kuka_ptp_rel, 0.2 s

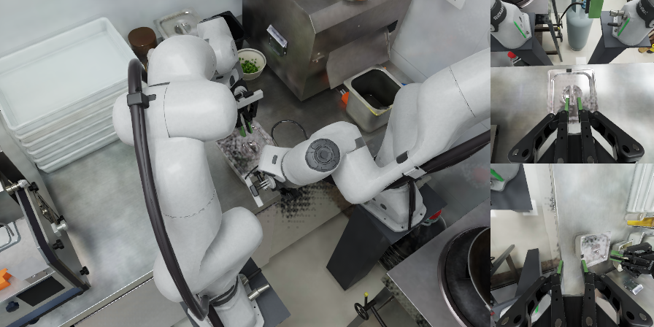R joints 45 -34 39 -162 -6 138 -4, 132 41 207, 42 0 -91, 91 0 42, 42. L joints 4 17 -41 -119 -8 105 147, 334 -6 170, -53 0 -85, -1 100 1, 20. Camera -319 431 1233, 44 -29 -85, -55 -83 0

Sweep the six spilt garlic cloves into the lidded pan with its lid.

R: GRIP(41.8)
L: PTP_REL {A1 0.07, A2 0.04, A3 -0.04, A4 0.01, A5 0.10, A6 0.04, A7 -0.13}
L: GRIP(21.4)
